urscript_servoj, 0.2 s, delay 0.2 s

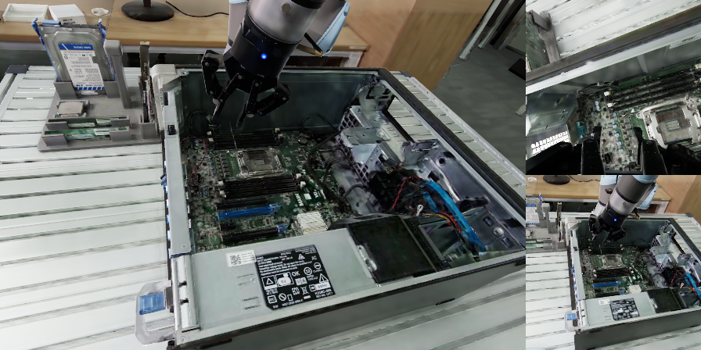R joints 61 -100 133 -119 -108 -9, 316 -115 130, -22 -22 -95, 28 92 -28, 34. Camera 692 -204 410, -62 28 -73, 26 95 15
servoj([1.0722, -1.7524, 2.3230, -2.0704, -1.8784, -0.1639])
rq_move(156)

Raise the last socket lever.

servoj([1.0096, -1.7665, 2.2687, -2.0232, -1.7584, 0.0893])
